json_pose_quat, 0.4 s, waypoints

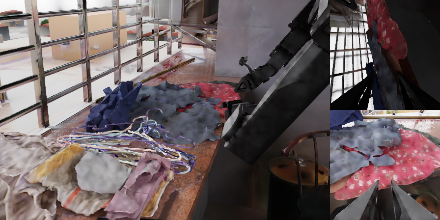R 307 -467 89, 77 -14 -62, -18 -98 0, 29. L 331 -258 37, 65 -67 -35, -25 25 -94, 55. Camera 132 1018 492, 31 -90 -32, -95 -32 0
{"right": {"position": [0.307, -0.467, 0.089], "rotation": [0.041, 0.896, -0.080, 0.436], "gripper": 0.029}, "left": {"position": [0.331, -0.258, 0.037], "rotation": [0.212, -0.311, 0.760, -0.530], "gripper": 0.055}}

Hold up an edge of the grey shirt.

{"right": {"position": [0.308, -0.466, 0.090], "rotation": [0.041, 0.896, -0.079, 0.435], "gripper": 0.030}, "left": {"position": [0.331, -0.258, 0.031], "rotation": [0.206, -0.311, 0.763, -0.528], "gripper": 0.054}}
